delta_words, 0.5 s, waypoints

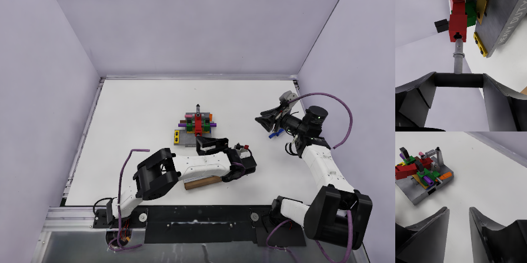R 257 644 455, -70 19 69, 70 0 71, 27. L 18 725 368, -33 38 86, 1 92 -40, 66. Camera 853, 1 86 51, 100 -1 0

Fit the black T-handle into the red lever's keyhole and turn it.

R right 0 tipaway 0 close 1 L down 1 away 2 tipaway 1 ccw 1 close 41
